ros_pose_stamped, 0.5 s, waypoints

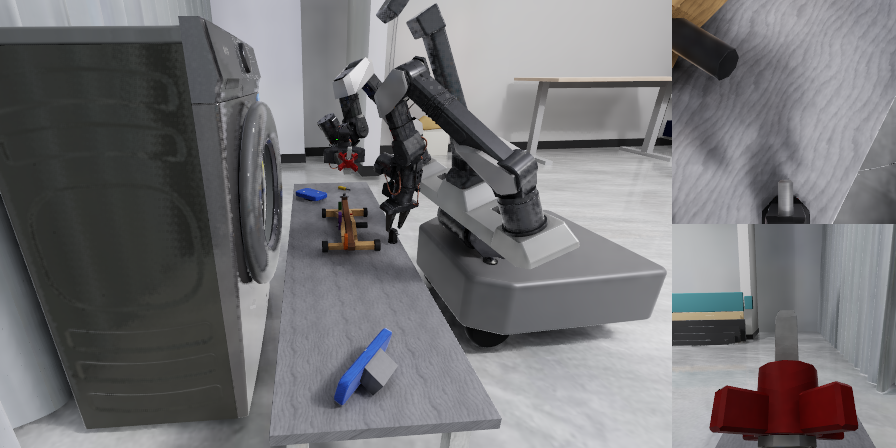R 291 28 535, 5 98 -17, 100 -5 0, 19. L 149 42 349, 11 -21 -97, -89 -47 0, 35. Camera 451 1023 770, -12 -92 -37, -99 13 -1
right_pose: {position: {x: 0.2906, y: 0.0277, z: 0.5350}, orientation: {x: -0.554, y: -0.527, z: -0.467, w: 0.445}}
right_gripper: {position: 0.0191}
left_pose: {position: {x: 0.1491, y: 0.0417, z: 0.3492}, orientation: {x: 0.850, y: -0.513, z: 0.104, w: 0.062}}
left_gripper: {position: 0.0355}

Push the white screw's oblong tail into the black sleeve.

right_pose: {position: {x: 0.2905, y: 0.0277, z: 0.5348}, orientation: {x: -0.555, y: -0.526, z: -0.467, w: 0.444}}
right_gripper: {position: 0.0000}
left_pose: {position: {x: 0.1516, y: 0.0384, z: 0.3353}, orientation: {x: 0.851, y: -0.511, z: 0.104, w: 0.061}}
left_gripper: {position: 0.0356}
